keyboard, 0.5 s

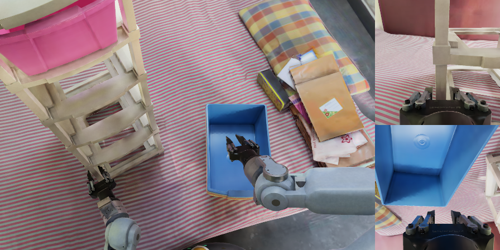R 144 958 378, -23 65 72, -97 -9 -23, 32. L -337 1109 321, -49 35 80, 85 1 52, 33. Camera 1241, 0 91 40, 100 0 0

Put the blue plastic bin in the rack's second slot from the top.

R> d62 f12 s3 k2 e5 j1 x1
